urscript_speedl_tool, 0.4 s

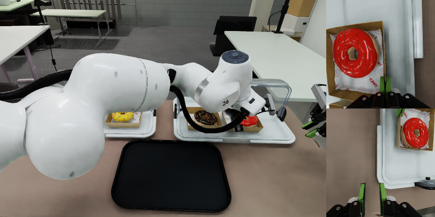R 479 427 502, -37 89 28, 2 -29 96, 23. L 288 506 608, 28 92 27, -3 29 -96, 4. Camera 546, 1 57 82, 100 -1 0

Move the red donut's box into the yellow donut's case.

speedl(in_tool([0.000, 0.000, 0.000, 0.00, 0.00, 0.00]), a=5) # right
rq_move(185) # right
speedl(in_tool([-0.002, 0.001, 0.001, 0.00, 0.00, 0.00]), a=5) # left
rq_move(183) # left
